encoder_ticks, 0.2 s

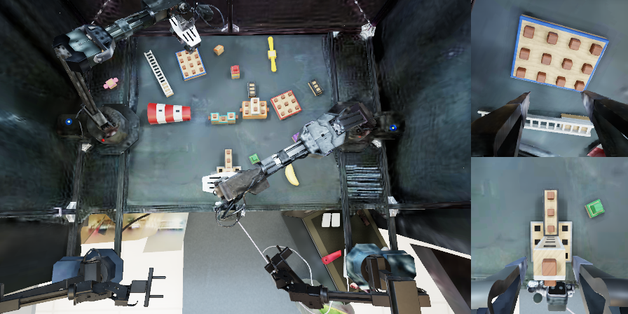R joints 29 43 -54 -14 105 -63, -211 13 157, 25 2 -97, 0 -100 -3, 52. L joints 44 17 -1 1 75 7, 294 169 117, -1 3 -100, -81 -58 -1, 48. Camera -310 -5 1035, 19 -1 -98, -1 -100 1
2376,2540,1439,1891,3238,1327,52,2552,2241,2036,2054,2903,2130,48

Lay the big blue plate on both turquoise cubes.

2367,2531,1499,1896,3198,1330,53,2552,2241,2036,2055,2904,2130,48
